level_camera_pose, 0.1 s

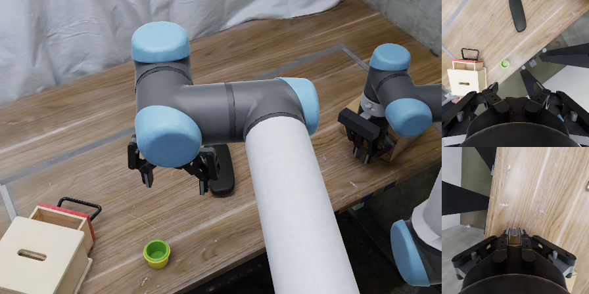R 343 978 888, 0 100 0, -70 0 71, 22. L -75 718 581, 1 100 -2, 98 -2 -18, 85. Camera 1013, 0 73 68, 100 0 0
R586744472500600500430500571022 L481680395501600498598498482085

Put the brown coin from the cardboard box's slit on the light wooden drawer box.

R585741472500600500430500571000
